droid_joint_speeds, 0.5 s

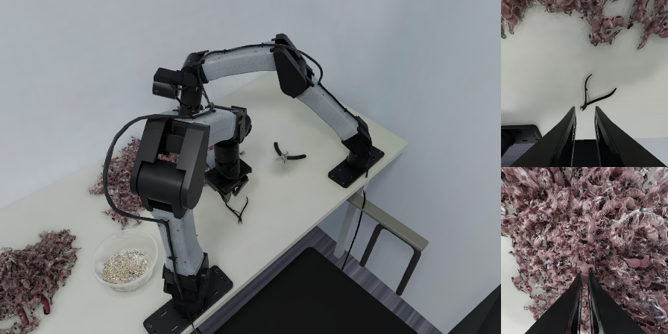R joints 40 137 123 -65 -10 -30, 376 39 57, 4 26 -97, 95 -32 -5, 11. L joints -60 91 61 -60 0 -58, 133 77 65, 0 0 -100, -3 -100 0, 28. Camera -336 447 787, 50 -48 -72, -69 -73 0

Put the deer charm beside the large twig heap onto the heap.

[0.00, 0.02, -0.06, 0.07, -0.01, 0.00, 0.94, 0.00, 0.00, 0.00, 0.00, 0.00, 0.00, 0.72]
